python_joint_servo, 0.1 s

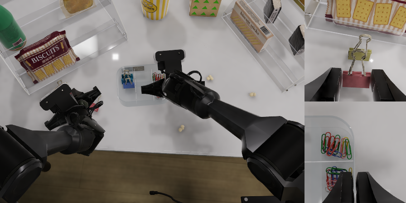R joints 41 114 -76 -26 34 58, 363 -32 44, 42 4 -91, 11 -99 1, 2. L joints -39 109 -37 -87 -46 16, 324 249 32, 66 44 -60, 62 -77 11, 30. Camera 7 6 850, 36 1 -93, 4 -100 0
right.servo_j([0.716, 1.990, -1.326, -0.456, 0.595, 1.005])
right.gripper.move(0.002)
left.servo_j([-0.683, 1.896, -0.648, -1.515, -0.799, 0.274])
left.gripper.move(0.030)

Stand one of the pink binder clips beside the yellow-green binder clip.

right.gripper.move(0.000)
left.servo_j([-0.743, 2.018, -0.754, -1.567, -1.044, 0.345])
left.gripper.move(0.028)
